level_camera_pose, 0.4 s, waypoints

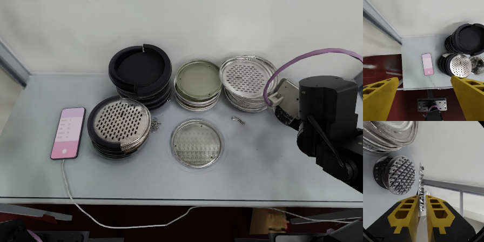R 321 385 273, 52 41 75, 26 -91 32, 10. L -349 218 241, 1 88 47, 100 1 -4, 94. Camera 541, 1 87 49, 100 -1 0
R580596318552541575526409532010 L413554310501588547600501496094

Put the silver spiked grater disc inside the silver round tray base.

R581594318552543574525410536000
